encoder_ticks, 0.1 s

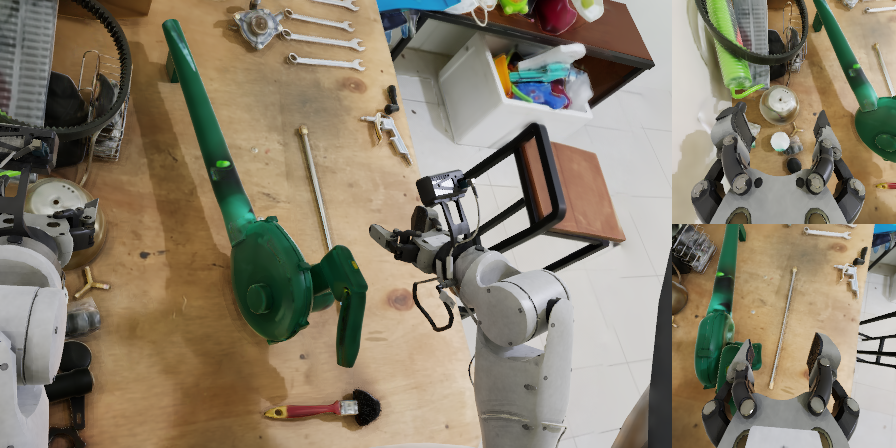R joints -88 -77 98 -126 -66 -9 70, 442 -246 192, 74 23 -63, 25 -97 -6, 79. L joints 87 -87 -91 -126 78 -3 -68, 459 223 211, 78 -14 -61, -12 -99 7, 84. Camera 136 208 863, 37 -43 -82, -18 -90 40
1044,1174,3164,612,1298,1942,2847,79,3033,1061,1012,618,2937,2013,1272,84

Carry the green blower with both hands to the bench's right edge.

1051,1209,3236,636,1418,1895,2908,72,3005,1019,1034,648,2923,2044,1251,83
